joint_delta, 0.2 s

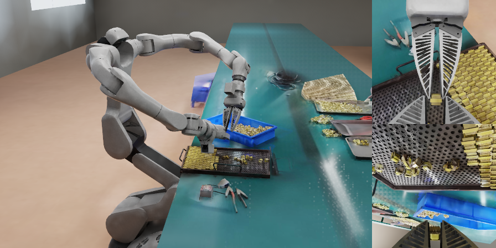R joints 6 -57 -126 -90 -117 -20 -33, 559 -25 133, 22 86 -45, -97 17 -16, 14. L joints -12 45 109 -83 -48 6 -56, 563 13 165, 0 -64 -77, -97 18 -14, 23. Camera 949 -1673 815, -32 88 -34, 94 34 0

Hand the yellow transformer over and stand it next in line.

R495499508503499504498494 L501498500498500504505501
